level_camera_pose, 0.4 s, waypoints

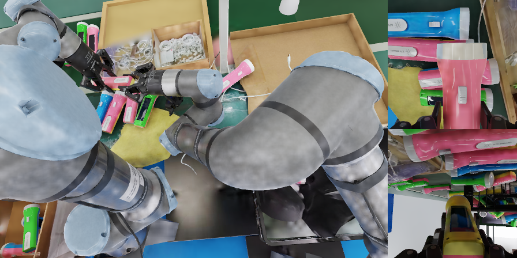R -300 610 438, -93 26 26, -27 0 -96, 42. L -353 629 451, 29 95 -8, 27 0 96, 48. Camera 776, -11 91 39, 99 12 0
R425652359407526526473500404042 L412657363529595492527500596048

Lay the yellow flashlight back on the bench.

R425653359407526527472499404081 L412657363529595491527501596014
